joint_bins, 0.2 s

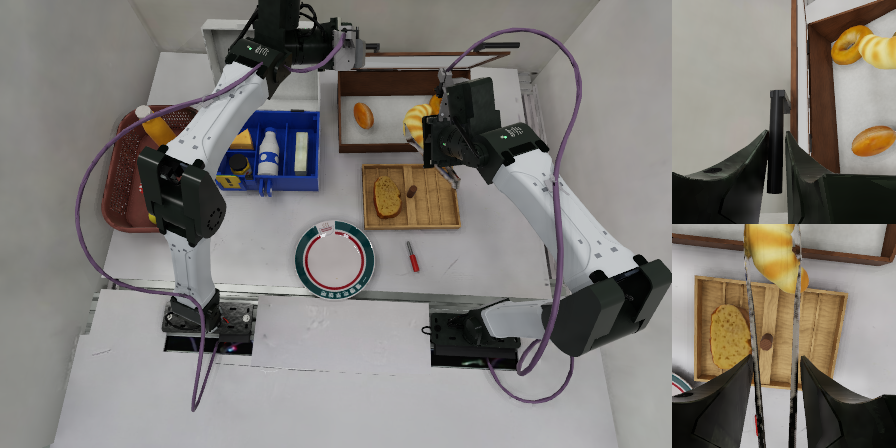R joints 22 87 76 -42 8 9, 358 -182 199, 60 9 -79, 17 -99 1, 39. L joints -22 120 117 -17 48 63, 521 -4 314, 33 -91 -25, -69 -5 -72, 11. Camera -26 25 839, 31 0 -95, 5 -100 2

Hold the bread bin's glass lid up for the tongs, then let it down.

129 98 102 123 127 127 63 128 128 128 128 128 128 16
